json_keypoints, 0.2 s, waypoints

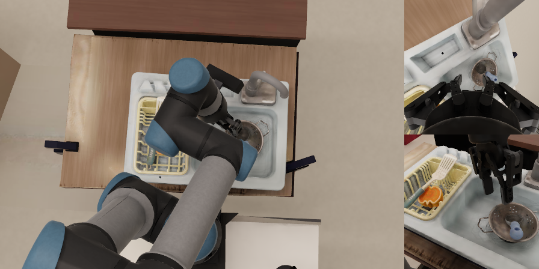R 264 -63 94, -18 -30 -94, -48 -81 35, 55. Camera 17 -17 1539, 15 0 -99, 6 -100 1
{"arm": {"points": [285.3, -26.9, 206.6, 281.6, -32.5, 81.1, 246.2, -92.8, 107.1]}}

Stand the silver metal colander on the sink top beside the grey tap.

{"arm": {"points": [282.8, -31.3, 192.6, 270.8, -51.1, 73.2, 251.9, -83.2, 87.0]}}
